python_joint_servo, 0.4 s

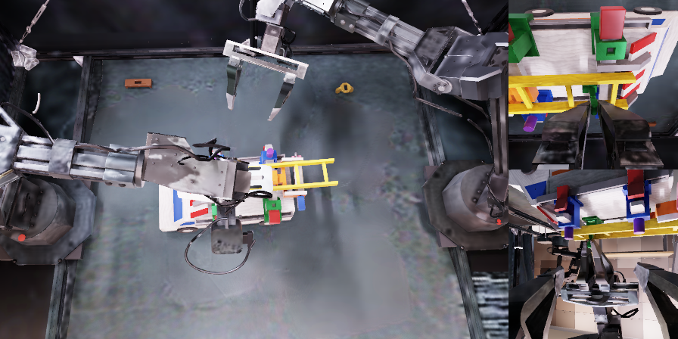R joints -37 35 -33 51 101 75, 143 17 219, -74 28 -61, -33 -94 -3, 68. L joints -5 12 -1 17 84 79, 29 67 173, 30 6 -95, -5 100 4, 6. Camera -188 29 822, 34 -2 -94, -3 -100 1
right.servo_j([-0.653, 0.611, -0.572, 0.889, 1.756, 1.316])
right.gripper.move(0.068)
left.servo_j([-0.093, 0.202, -0.013, 0.289, 1.471, 1.376])
left.gripper.move(0.006)

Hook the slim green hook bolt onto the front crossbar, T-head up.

left.servo_j([-0.092, 0.203, -0.019, 0.290, 1.468, 1.385])
left.gripper.move(0.000)
